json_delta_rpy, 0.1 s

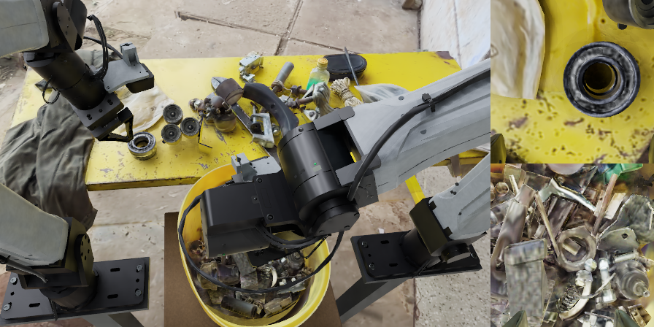R 18 -7 91, 25 6 -97, 28 -96 2, 43. L 265 225 87, 18 -24 -95, -86 -51 -3, 72. Camera -174 80 567, 56 -13 -82, -13 -99 6

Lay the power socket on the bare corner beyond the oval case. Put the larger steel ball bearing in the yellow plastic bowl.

{"right": {"position": {"x": -1.8, "y": 2.0, "z": -1.4}, "rotation": {"roll": 0.0, "pitch": 0.1, "yaw": 0.0}}, "left": {"position": {"x": 0.0, "y": -0.9, "z": -1.9}, "rotation": {"roll": 0.1, "pitch": 0.1, "yaw": -0.4}}}
